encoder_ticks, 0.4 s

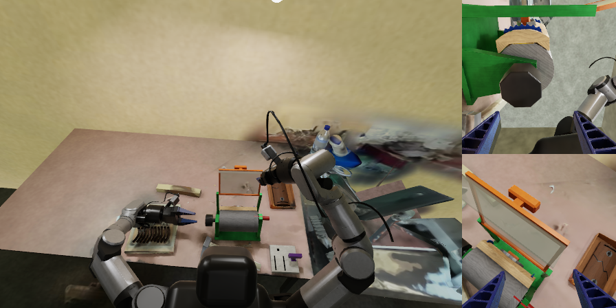R joints 30 -144 -84 -72 53 -81 87, 464 -167 397, 56 38 -73, 62 -78 6, 68. L joints 102 151 80 -63 24 -87 -56, 405 137 126, -1 -100 0, 0 0 100, 76. Camera -91 -22 1077, 70 -1 -71, 2 -100 3
2392,409,1098,1224,2650,1124,3039,68,3205,3766,2953,1334,2322,1062,1413,76

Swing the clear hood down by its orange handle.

2317,244,1184,1329,2687,1121,3261,76,3205,3766,2953,1334,2322,1062,1413,76
